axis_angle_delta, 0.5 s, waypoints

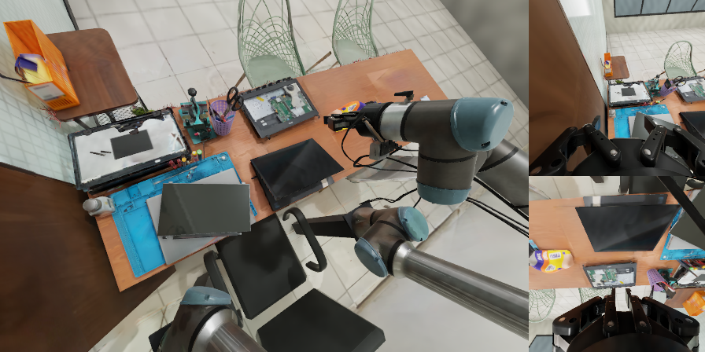R 412 -234 315, 58 -3 -81, 7 100 1, 23. L 380 429 462, 56 -3 -83, -9 -100 -3, 88. Camera 268 168 716, 16 -32 -93, -44 -87 22

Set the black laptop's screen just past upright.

right position: -4.9 11.2 -8.5; rotation: -0.11 -0.83 -0.54 6.1; gripper: 0.0
